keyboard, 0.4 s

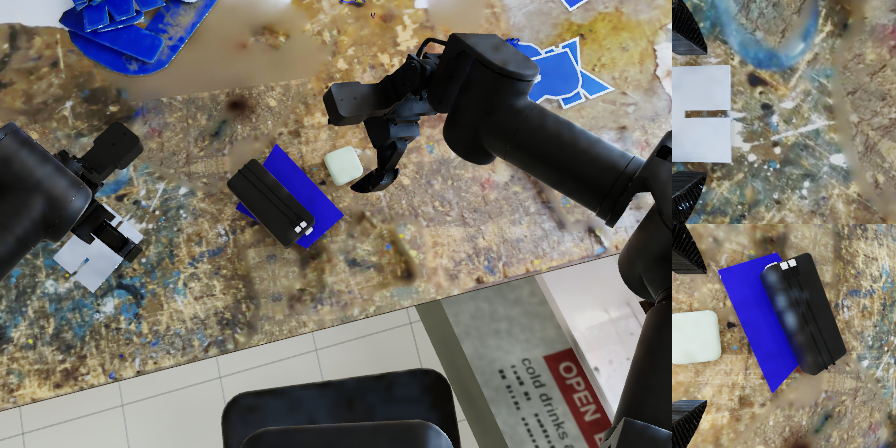R 10 992 344, -49 86 -15, -31 -1 95, 105. L -360 1037 235, 0 100 -1, 77 -1 -64, 99. Camera 1046, 0 97 23, 100 0 0

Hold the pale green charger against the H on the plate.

R> d5 f2 w4 q3 x1 L> x1
